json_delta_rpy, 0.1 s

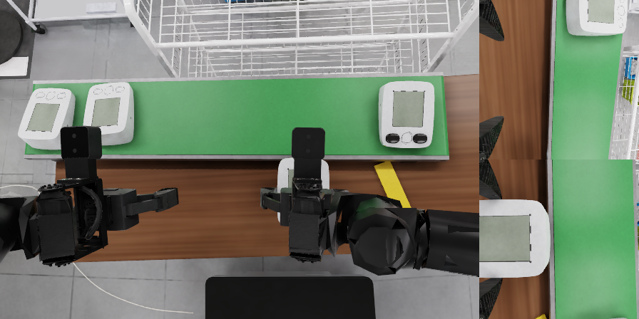R 399 -41 111, 30 -1 -95, -6 -100 -1, 96. L 400 234 179, 30 -18 -94, -4 -98 17, 98. Camera 309 -12 905, 19 11 -98, -2 -99 -12

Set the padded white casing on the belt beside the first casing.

{"right": {"position": {"x": 20.6, "y": -9.2, "z": 0.7}, "rotation": {"roll": 0.1, "pitch": -0.2, "yaw": 0.7}, "grip": 0.87}}
